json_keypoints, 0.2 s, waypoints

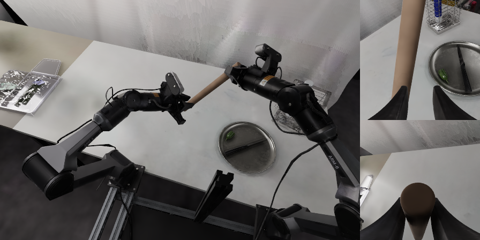R 312 -3 404, 62 67 -40, 41 -71 -57, 26. L 237 115 298, 61 -63 -49, -75 -65 -10, 25. Camera -183 20 833, 53 16 -83, 30 -95 1
{"right": {"points": [237.6, -83.6, 451.4, 303.0, 13.7, 417.0, 321.9, -18.9, 391.1]}, "left": {"points": [164.6, 190.2, 356.7, 220.4, 100.4, 295.7, 254.2, 129.5, 300.2]}}

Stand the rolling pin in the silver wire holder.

{"right": {"points": [257.1, -104.4, 462.9, 334.1, -23.8, 417.4, 341.8, -39.3, 407.2]}, "left": {"points": [176.6, 181.2, 347.5, 227.9, 90.7, 283.8, 260.2, 120.4, 282.7]}}
